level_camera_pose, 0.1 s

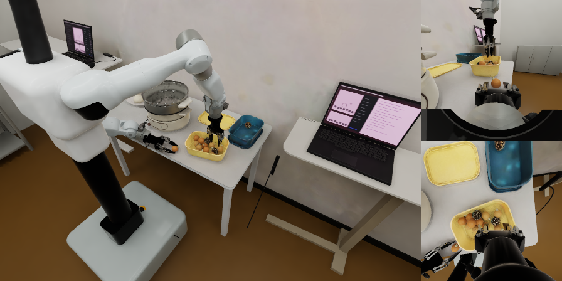R 27 829 881, 0 100 0, 77 0 -64, 53. L -209 896 900, 92 31 -23, -25 0 -97, 57. Camera 913, 0 68 74, 100 0 0
R507707470500600500577500436053 L448724475592531477475500403057

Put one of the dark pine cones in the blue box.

R506713470500600500577500436054 L447720476592531477475500403058
